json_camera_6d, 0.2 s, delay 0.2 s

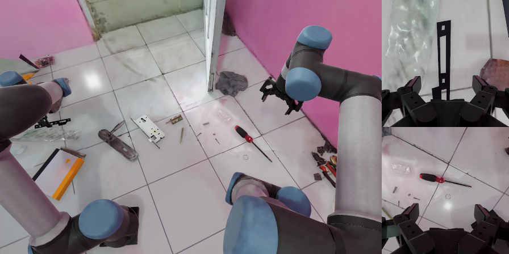R 309 -77 793, -2 52 85, 78 55 -32, 85. L -711 -41 1098, 0 52 86, -26 -83 50, 80. Camera 956, 0 -51 -86
{"right": {"position": [0.309, -0.077, 0.793], "rotation": [0.629, -0.658, 0.413, 0.777, 0.545, -0.315], "gripper": 0.085}, "left": {"position": [-0.711, -0.041, 1.098], "rotation": [-0.966, 0.221, -0.133, -0.258, -0.827, 0.499], "gripper": 0.080}}

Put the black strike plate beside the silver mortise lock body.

{"right": {"position": [0.309, -0.077, 0.794], "rotation": [0.629, -0.658, 0.413, 0.777, 0.545, -0.315], "gripper": 0.085}, "left": {"position": [-0.710, -0.038, 1.104], "rotation": [-0.967, 0.220, -0.132, -0.256, -0.827, 0.501], "gripper": 0.080}}
